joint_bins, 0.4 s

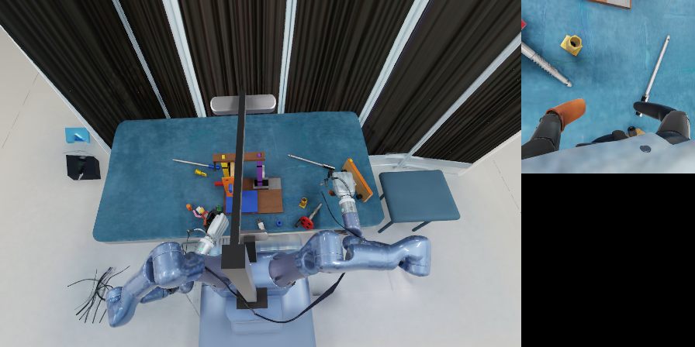R joints -6 -64 29 -120 -77 62 -34, 349 -342 202, 37 28 -88, 92 1 39, 50, tips 1 95 120, -9 137 137, -13 79 74, -29 85 66, -47 88 59. L joints 19 -98 -8 -108 119 50 122, 254 179 131, 63 49 -61, 63 -78 2, 32, tips -2 101 115, 14 131 135, 23 76 91, 36 82 76, 55 87 71. Camera -157 -29 1265, 47 -2 -88, -5 -100 -1

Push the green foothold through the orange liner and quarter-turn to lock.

128 128 128 128 128 128 128 140 128 128 128 128 128 128 128 128 128 128 128 128 128 128 128 128 125 124 132 122 127 125 97 128 128 128 128 128 128 128 128 128 128 128 128 128 128 128
